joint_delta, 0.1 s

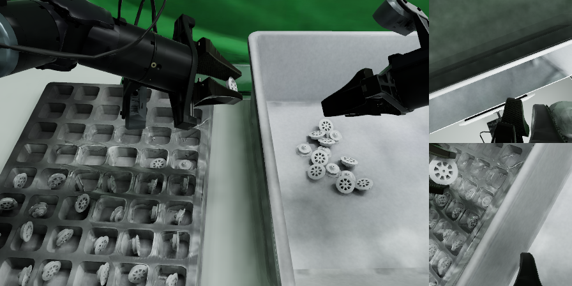R joints 4 101 -75 54 56 -49, 403 -130 164, 28 67 -68, 52 -70 -48, 48. L joints -18 109 -83 -66 48 -59, 419 18 181, 27 -80 -54, 92 5 38, 27. Camera 29 33 509, 66 1 -75, 2 -100 1

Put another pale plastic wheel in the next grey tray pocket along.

R499493486410516482501 L528482497599534403478
